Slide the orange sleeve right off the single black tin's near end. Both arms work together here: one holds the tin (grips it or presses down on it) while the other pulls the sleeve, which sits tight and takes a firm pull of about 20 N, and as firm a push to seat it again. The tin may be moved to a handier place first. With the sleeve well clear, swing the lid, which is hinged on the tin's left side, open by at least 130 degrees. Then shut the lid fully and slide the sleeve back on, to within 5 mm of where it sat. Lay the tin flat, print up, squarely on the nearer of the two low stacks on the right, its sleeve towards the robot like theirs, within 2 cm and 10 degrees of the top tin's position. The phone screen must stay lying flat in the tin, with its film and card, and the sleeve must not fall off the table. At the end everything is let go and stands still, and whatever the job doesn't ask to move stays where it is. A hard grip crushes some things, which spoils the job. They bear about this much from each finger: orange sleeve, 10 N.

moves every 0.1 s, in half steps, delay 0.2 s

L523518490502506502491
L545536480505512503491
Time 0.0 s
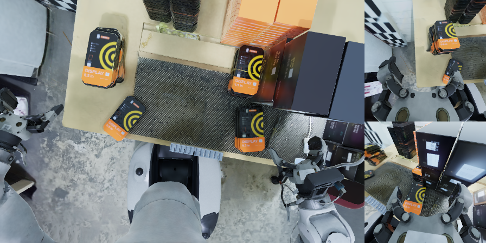C596 R574632224477528593597499525121e555592097 L403628255522558578596499474121e410615133

L556548474502516502494
L554546474502516502500
L554548472504514501500
L554548472504514501500
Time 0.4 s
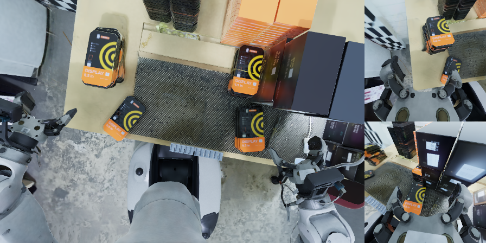C596 R574632224477528593597499525121e555592097 L411634252527556578594503465112e415614128

L554550472502514502500e494476465
L554548472502516502500e480474467
L555550468500516502500
L556550470502516502500
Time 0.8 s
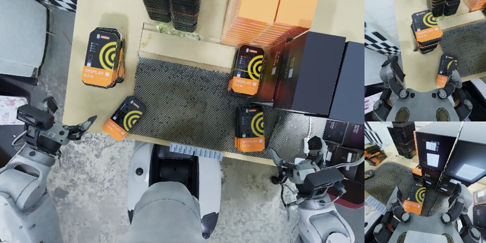C596 R574632224477528593597499525121e555592097 L422642248534553578590506456112e418610121

L558548472504516501500e479480481
L554548472502516502500e471482485
L554552472501516504500
L547550478503512504500
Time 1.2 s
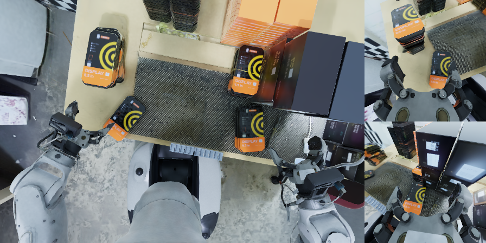C596 R574632224477528593597499525121e555592097 L433651243542551575584510447112e415607117

L541544481502510502500
L526532485500508500500
L517528493
L512526498500504502500
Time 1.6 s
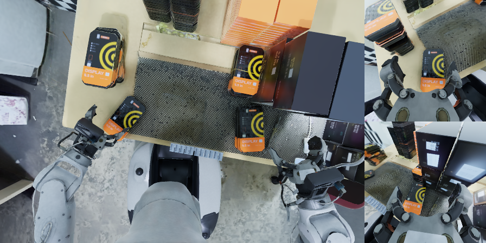C596 R574632224477528593597499525121e555592097 L441660239547550573579513440112e413606117

L512524500
L510520500
L508516501
L506512501502502500500
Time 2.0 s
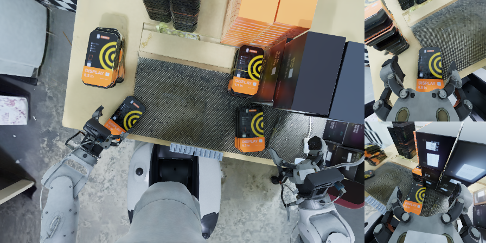C596 R574632224477528593597499525121e555592097 L444665238548550572578513438112e412606118

L506510501
L506512501
L506512501
L504510501
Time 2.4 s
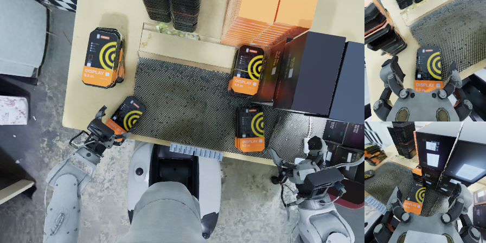C596 R574632224477528593597499525121e555592097 L445668238549550572577514438112e412607119

L502506502
hold
hold
hold
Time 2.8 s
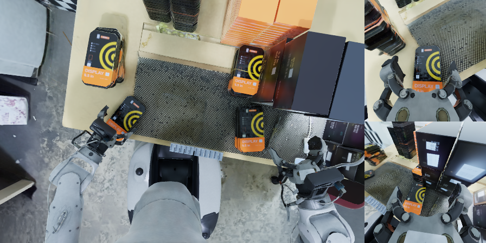C596 R574632224477528593597499525121e555592097 L446669238549550572577514438112e412608119

L503516506502502498494
L506532511502502498494
L504538510
L505530507
L505524505
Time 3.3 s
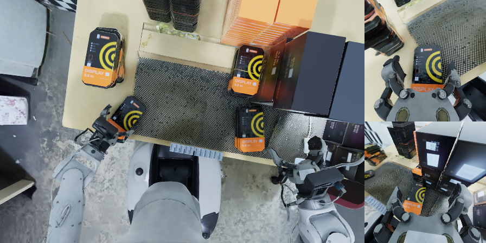C596 R574632224477528593597499525121e555592097 L447673239550549572577513437107e412609122

L503518504
L502512502
L500510502
L500504502
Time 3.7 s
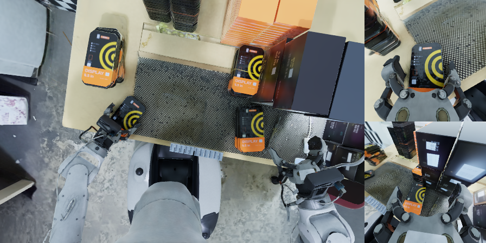C596 R574632224477528593597499525121e555592097 L447678240550549572577513437107e412611124

hold
L500500500500500500468
L500500500500500500468
L500500500500500500479
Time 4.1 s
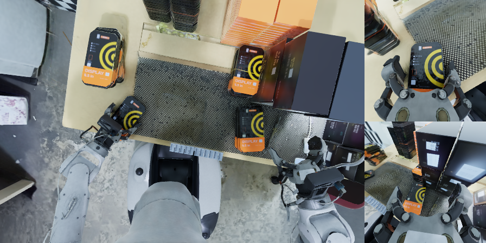C596 R574632224477528593597499525121e555592097 L447678240550549572577513437102e412611125

L500500500500500500479
L500500500500500500479
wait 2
L506494501
L512490500
L518488499
L518492497
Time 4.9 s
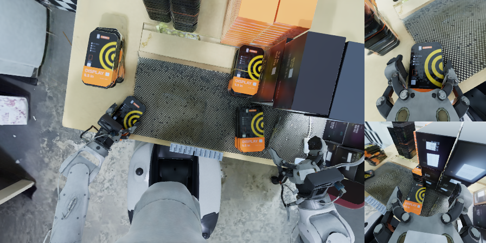C596 R574632224477528593597499525121e555592097 L448678240550549571577513437096e413611124

L515492495
L513492496
L512494498
L512494498
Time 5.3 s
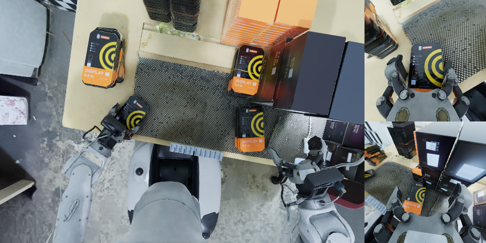C596 R574632224477528593597499525121e555592097 L451676240550549572577513437096e414611124

L512494498
L510496496
L504498497
hold
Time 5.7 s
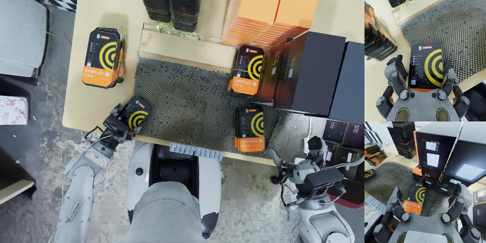C596 R574632224477528593597499525121e555592097 L453675240550549572577513437096e415611123

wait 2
R476514500495488495490 L527496493500514500490
R451526500492474489490 L553490489500530500490
R440530502490468490494 L565486491500538500490
R440532504490468490500e575490511 L562486493502538502490
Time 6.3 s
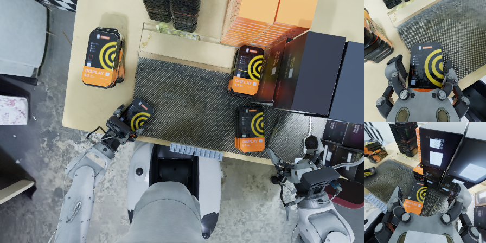C596 R571634224472531591595497530116e558592097 L457675238555549568572513432096e414611124

R440530504490468488500e582488516 L561488491502536502490
R437534499487466486500 L563488489500536500490
R437532501490466488500 L563492491500536500490e460514560
R438528505492466489500e574502538 L562496493502536502490e453512571
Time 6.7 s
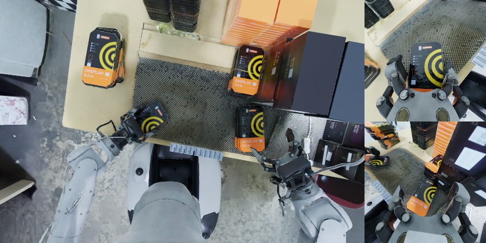C596 R561639224458539582587493548113e568591099 L469673236569549553554513417096e409613130

R440530504490468488500e579500545 L561504489502538502490
R437532501490468488500 L563506487500538500490
R438530503492468489500 L561508491500538502490
R440530502490466488500e566512568 L562508493502536502490e478506595
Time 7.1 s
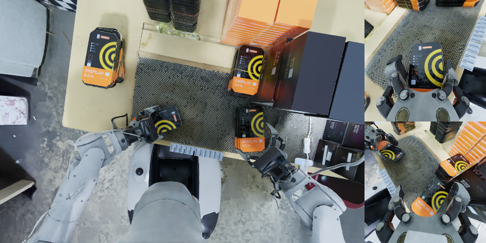C596 R547647224444551565571490570113e583592108 L484672232582549530527513405096e402617145

R442530504490466488500e571510579 L564508493502536500490e477500603
R442528504492466487500 L559512488502538502490
R442530504492468487500 L536516496500522502490
R440528506492468487500 L513520504500506500490
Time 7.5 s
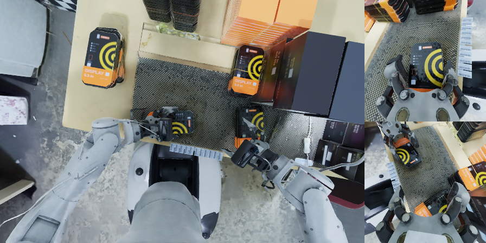C596 R535654224435560547553491585113e595595121 L497674230586550508501513401096e400618161

R442528506492468487500e533522600 L500518500e479488532
R443526508492468489500e524522603 L498512500e473486533
R469516507497480492500 L494510499
R490500510502494498500 L498504502
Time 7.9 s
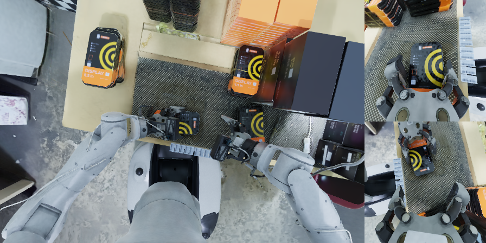C596 R523661223433569527532495595113e600601136 L500677229587549503496513401096e400618169

L501498504500500500516
L501498504500500500516
L500498502500500500513
hold
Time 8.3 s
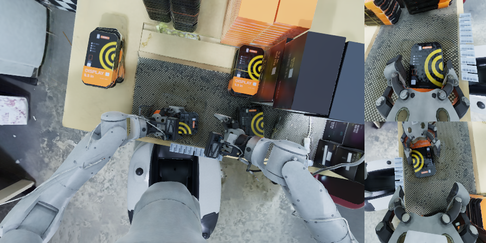C596 R520662224433571522526494596113e601602143 L500678229587550503495513401103e398617171

hold
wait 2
L482474501504502499500
L466450502508504499500
L460456503514506500460
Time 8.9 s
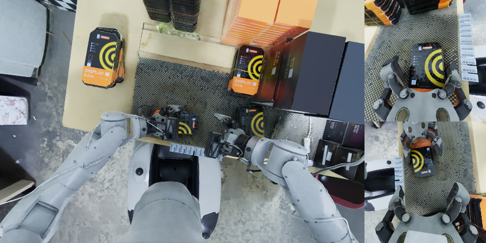C596 R520662224433571522526494596113e602602143 L499677229587550502495514401111e397616171

Re519484515 L467470500518510499460e444464518
Re521480519 L471482497526514498460e448462527
R504502497 L473492497530518499460
R472508505500496498500 L477498496528518499472
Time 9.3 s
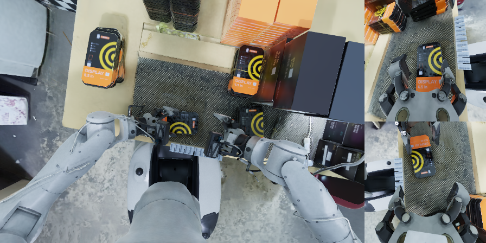C596 R520662224433571523526494596113e602602145 L493669230588548504490526404074e389612172

R443516510499490496500 L479498497526516500486
R443508512500492498500 L484498499518510499500
R444508516500492498500e478530546 L484498499518510499500
R436516515499490496500e471532556 L482496499524514498500
